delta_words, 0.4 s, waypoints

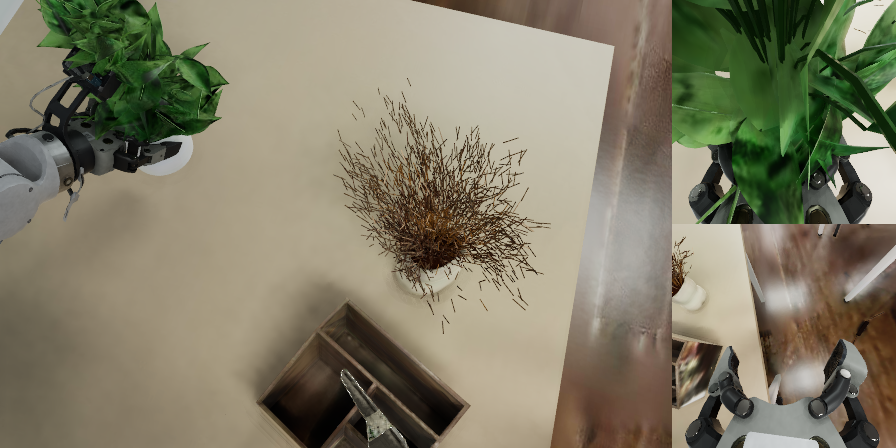R 336 712 31, 38 58 72, 87 3 -48, 121. L -257 764 529, 52 50 69, 80 0 -60, 101. Camera 905, 0 90 44, 100 0 0

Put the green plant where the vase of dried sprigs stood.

L left 48 down 31 near 5 tipaway 0 close 41
